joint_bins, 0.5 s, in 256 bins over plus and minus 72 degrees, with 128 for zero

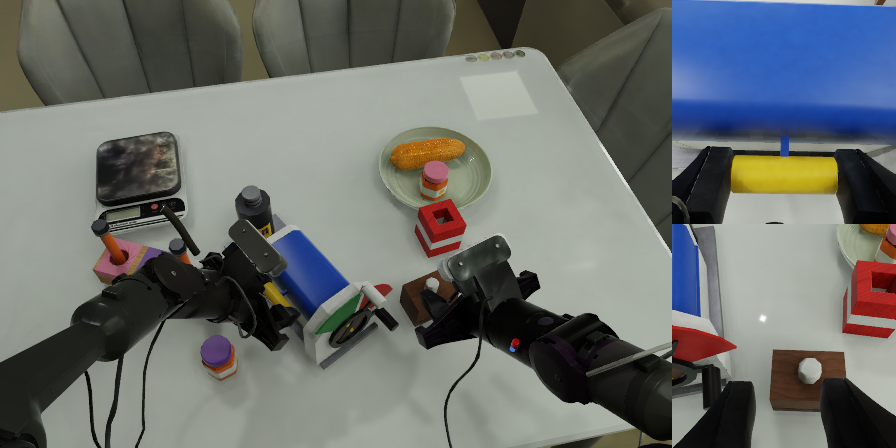R joints 16 75 -32 1 3 0, 316 -182 131, 70 24 -67, 33 -94 0, 32. L joints -27 109 -66 -51 28 77, 373 32 72, 30 -53 -79, -87 -49 0, 48. Camera 13 7 743, 57 -9 -82, -16 -99 0

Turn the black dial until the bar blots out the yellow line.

138 146 142 124 87 131 80 128 128 128 128 128 128 94
